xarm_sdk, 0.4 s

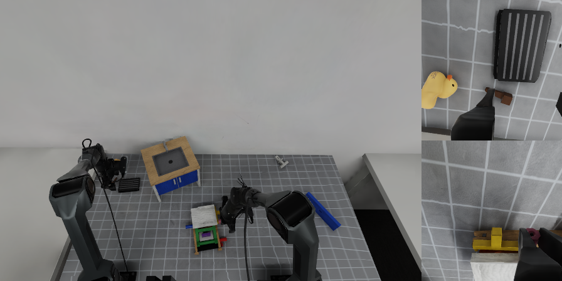R 243 -76 39, -5 26 -96, -99 -16 1, 16. L 411 419 56, -2 -1 -100, -99 -11 2, 73. Camera -78 -27 965, 63 1 -78, 1 -100 0
right.set_servo_cartesian([243.0, -76.4, 38.8, 179.6, 15.6, -80.7])
right.set_gripper_position(138)
left.set_servo_cartesian([410.8, 419.3, 56.3, 178.9, -0.4, -83.6])
left.set_gripper_position(627)

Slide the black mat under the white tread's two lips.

right.set_gripper_position(0)
left.set_servo_cartesian([414.0, 410.5, 28.2, 179.6, 0.0, -83.1])
left.set_gripper_position(629)
